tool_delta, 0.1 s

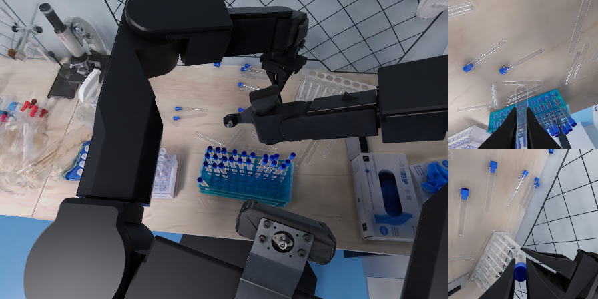R 92 548 395, 12 61 79, -29 -74 61, 11. L 127 570 448, -2 96 -28, 83 -14 -54, 10. Base. Camera 722, -3 91 42, 100 4 0

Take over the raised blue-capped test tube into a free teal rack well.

R500500500500500500489 L500500500500500500490
